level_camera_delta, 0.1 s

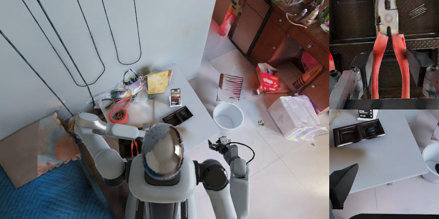R 341 1234 455, -21 59 78, 97 1 25, 98. L -108 1420 508, -3 96 26, 99 0 12, 45. Camera 1485, 1 88 47, 100 -1 0

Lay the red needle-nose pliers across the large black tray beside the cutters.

L502509492500499500455
